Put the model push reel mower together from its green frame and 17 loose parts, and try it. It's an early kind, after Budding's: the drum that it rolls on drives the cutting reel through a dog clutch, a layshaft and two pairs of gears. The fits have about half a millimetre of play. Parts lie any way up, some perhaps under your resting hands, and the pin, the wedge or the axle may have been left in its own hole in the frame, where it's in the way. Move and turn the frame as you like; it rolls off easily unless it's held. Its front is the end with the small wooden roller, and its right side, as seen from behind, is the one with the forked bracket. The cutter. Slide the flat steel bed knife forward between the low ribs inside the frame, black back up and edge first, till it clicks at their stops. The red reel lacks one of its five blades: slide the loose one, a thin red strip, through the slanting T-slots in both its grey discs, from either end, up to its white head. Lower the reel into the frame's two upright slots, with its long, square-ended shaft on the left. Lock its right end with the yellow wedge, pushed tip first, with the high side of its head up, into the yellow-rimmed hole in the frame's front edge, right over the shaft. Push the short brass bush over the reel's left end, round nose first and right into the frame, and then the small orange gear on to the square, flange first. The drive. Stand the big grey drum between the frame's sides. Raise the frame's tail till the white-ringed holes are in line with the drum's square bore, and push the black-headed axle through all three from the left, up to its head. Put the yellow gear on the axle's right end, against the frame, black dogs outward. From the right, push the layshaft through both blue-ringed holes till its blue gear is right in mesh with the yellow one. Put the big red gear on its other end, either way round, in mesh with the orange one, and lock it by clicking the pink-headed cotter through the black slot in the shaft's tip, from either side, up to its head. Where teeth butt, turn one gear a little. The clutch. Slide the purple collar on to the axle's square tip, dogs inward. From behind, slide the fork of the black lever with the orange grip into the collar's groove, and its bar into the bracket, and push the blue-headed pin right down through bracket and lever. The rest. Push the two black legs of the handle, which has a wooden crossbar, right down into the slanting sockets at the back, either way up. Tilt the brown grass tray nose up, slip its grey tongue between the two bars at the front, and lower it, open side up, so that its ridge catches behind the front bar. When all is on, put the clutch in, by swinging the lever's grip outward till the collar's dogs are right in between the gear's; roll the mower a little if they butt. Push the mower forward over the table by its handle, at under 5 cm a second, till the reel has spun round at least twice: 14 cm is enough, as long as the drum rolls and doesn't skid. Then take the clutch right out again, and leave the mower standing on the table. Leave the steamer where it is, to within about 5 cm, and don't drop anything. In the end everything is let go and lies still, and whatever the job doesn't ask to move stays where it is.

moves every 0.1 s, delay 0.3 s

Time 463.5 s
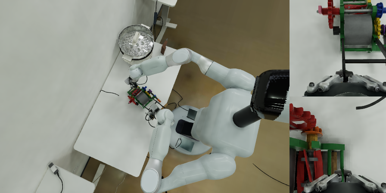C577 R470830345482597484431499572007e560709362 L510797288474594523571502570006e506700190

L496497501497499498496
L496500501
L497501500
L497500500
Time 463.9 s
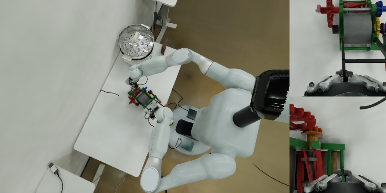C577 R470830344483597483431500572007e560709362 L511796288478596519571502570006e506699191

L497500500
L497500500
L498500500
hold
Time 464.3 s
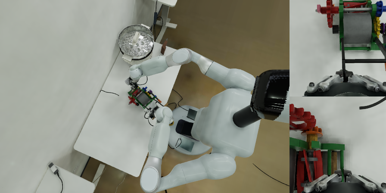C577 R470830344482597483431500572007e560709362 L511796288478596519571502570006e506698192

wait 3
L499499499
L500499498
L500499497499500498496
L501500496499500497496
L501500498
L502500498e500493500
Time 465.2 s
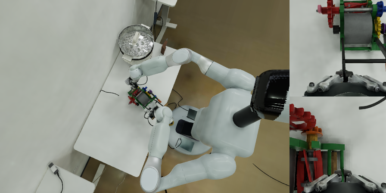C577 R470830344482597484431500572007e560709362 L510796288479596518571502570006e506698191

L502500499e500494500
L502501499
L503501500
L503501500
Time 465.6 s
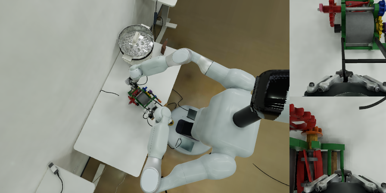C577 R470830344482597483431500572007e560709362 L510795287479596518571502571006e506697191

L503501500
L503501500
L503501500
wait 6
L501500501
hold
L502500501
L502501501
hold
Le499494503
Le499494503
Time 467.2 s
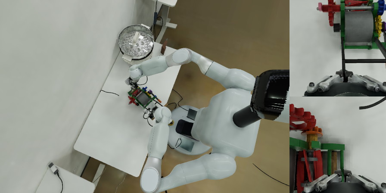C577 R470830344482597483431500572007e560709362 L511796287480596518571502570006e506696191

L499498501
hold
hold
hold
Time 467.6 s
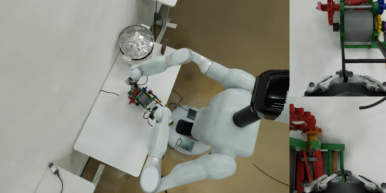C577 R470830344482597483431500572007e560709362 L511796287480596518571502570006e506695192

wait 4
L500501501
L500502501
L499503501
L497504501
L497504502
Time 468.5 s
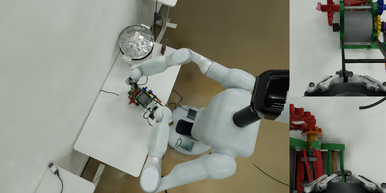C577 R470830344482597483431500572007e560709362 L511796288480596518571502570006e506695193

L497505502e499496505
L498503501e499495504
hold
hold
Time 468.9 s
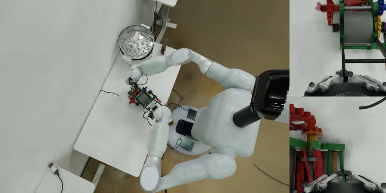C577 R470830344482597483431500572007e560709362 L511798288480596518571501571006e505695193

hold
L497503502
L495505504
L495506505
L496506504
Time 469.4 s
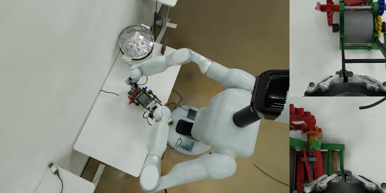C577 R470830344482597483431500572007e560709362 L510798289480596518571502571006e505695195

L496506503
L497505503
L497505503
L498504501e499496503
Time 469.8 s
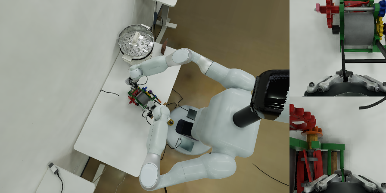C577 R470830344482597483431500572007e560709362 L509800290480596518571502571006e505695196

L499502500e500495502
hold
hold
hold
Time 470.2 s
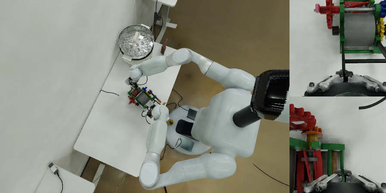C577 R470830344482597484431499572007e560709362 L508801291480596518571502570006e504695197

L499502501
L499502502
L499503502
L499504502
L499503501
R502500498 L500502501
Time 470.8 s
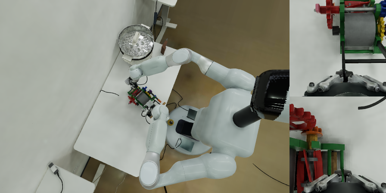C577 R470830345482597484431499572007e560709362 L508801291480596518571502570006e504695198

R502500498 L500502501
R502500498 L500502501
R502500498 L500502501
R502500498 L500502501
R502500498 L500502501
R502500497 L500502501
R502500497 L500502501
R502500498 L500502501
R502500498 L500502501
R502500497 L500502501
R502500497 L500502501
R502500497500500499519 L500502501
R502500497500500499519 L500502501
R502500498500500500514 L500502500
R502501497499499500505
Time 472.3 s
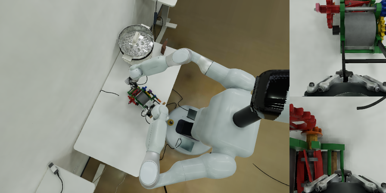C577 R469830345482597484431499572014e560709362 L507802291480596518571502571006e504695198

R503502497
R503502497
R503502497
R503495500 L500501500
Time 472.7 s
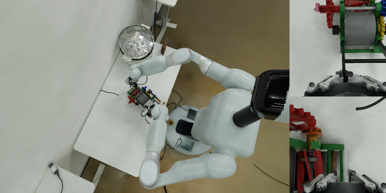C577 R469829345481597484431498572022e560709362 L507802291480596518571502570006e504695198

R503487502 L500499500
R505476506
R505467511
R507466515501508503500
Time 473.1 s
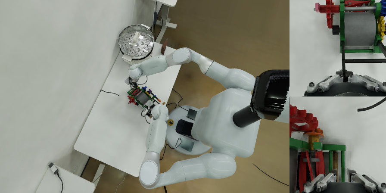C577 R470828344482597483430500572023e561707364 L507802291480596518571502570006e504695198

R508468521501516507500
R514472522499517508500e535477536 Le499492503
R516475523498517507500e535478532 Le499491504
R519480529500517507500
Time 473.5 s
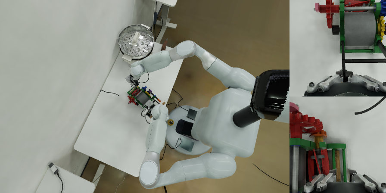C577 R474815347475596485441498581024e569699374 L507802291480596518571501571006e504694198

R521484529499518507500
R524490529497518507500
R524494529496518508500e541493522
R525496530496518508500e539491519
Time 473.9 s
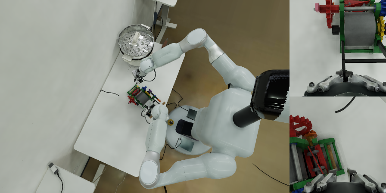C577 R481808355462592490463495593024e585695386 L507802291480596518571502570006e504693199

R527497532497517507500
R526498531496517508500
R527500530495517508500 Le500493503
R526500529494516508500 Le500493504
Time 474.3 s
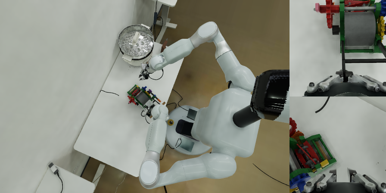C577 R488806363451587493484499599024e599695393 L507802291480596518571502570006e504693199

R526500530494516508500
R527500531494516508500
R528501530493516508500
R528501530492516508500
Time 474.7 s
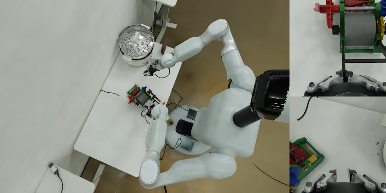C577 R497805372439579498506508600024e616697398 L507802291480596518571502570006e504691199

R528502530492515508500
R527502530492515508500
R528503530492515508500
R529503530492514509500
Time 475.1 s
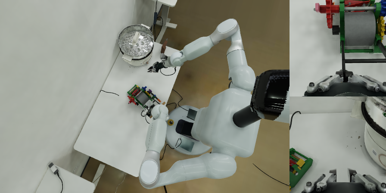C577 R507805382428569503527524593024e633699399 L507802291480596518571502570006e504691199

R530503530491513509500
R531505529491513508500 Le500494503
R530505531491513508500 Le500494503
R530506530490512509500
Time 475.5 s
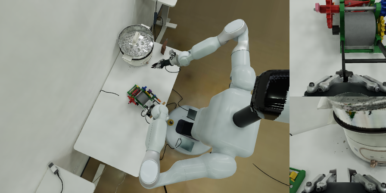C577 R515804389419559506536541584024e643699398 L507802291480596518571502570006e504691200

R530506531490512509500
R531507531490511508500
R530505530490510509500
R530506530490510509500
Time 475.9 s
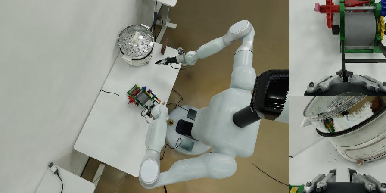C577 R525803400412545512541562567024e650699396 L507802291480596518571502570006e504690200

R530507529489510509500
R530506528489509509500
R530507527489508509500e504508498
R528508526489507510500e501512499
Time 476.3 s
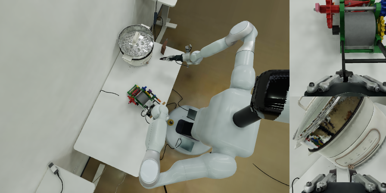C577 R533802409407534516537578551024e652700396 L507802291480596518571502570006e504690200

R528508526489506510500
R528509524488505509500
R526507525488505510500
R525508524488505511500 Le500495503
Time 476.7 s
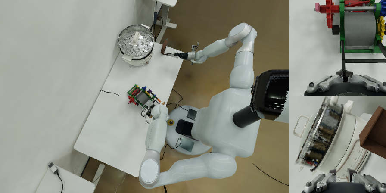C577 R544803418404520521527591532024e653704395 L507802291480596518571502570006e504689200

R528510524488505510500 Le500495503
R523511517493503505500
R518511515495503504500
R512507515493502506500
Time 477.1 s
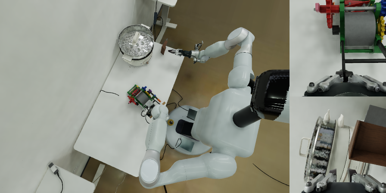C577 R553803428403507524510599512024e655714393 L507802291480596518571502570006e504689201

R512509515493502506500
R509507512495501504500
R502505508
R496503507e506510494
